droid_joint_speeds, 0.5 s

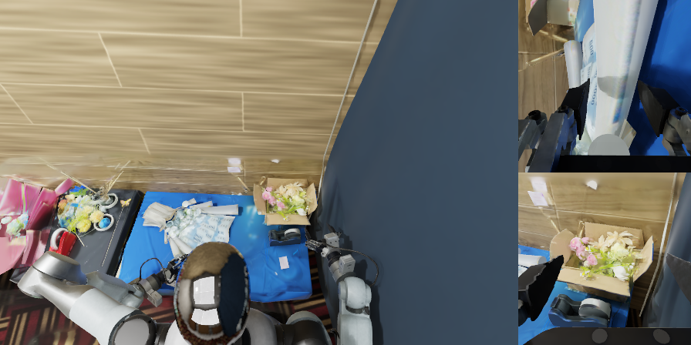R joints -95 63 72 135 39 -33 -25, 422 -328 303, 94 26 -24, 27 -96 1, 92. L joints 151 26 -44 -104 12 6 -55, 378 220 42, 70 -62 -34, -33 14 -93, 46. Camera -80 -64 1286, 62 -3 -79, 0 -100 3

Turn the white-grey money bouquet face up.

[0.00, 0.00, 0.00, 0.00, 0.00, 0.00, 0.00, 0.00, -0.17, -0.15, 0.16, -0.06, 0.13, -0.04, 0.02, 0.49]
